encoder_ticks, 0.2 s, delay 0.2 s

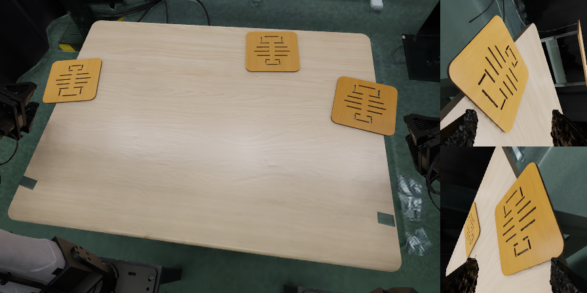R joints -36 94 28 28 -48 39, 349 -331 70, 86 28 -42, -27 -46 -85, 55. L joints 54 106 45 23 48 -37, 347 484 77, 91 -3 -40, 36 -39 85, 57. Camera 55 -12 547, 41 10 -91, 13 -99 -5
1634,3113,2368,2362,1503,2497,55,2659,3259,2564,2309,2598,1626,57

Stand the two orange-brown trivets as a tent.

1565,3337,2414,2683,1384,2682,55,2705,3472,2695,2493,2726,1454,55
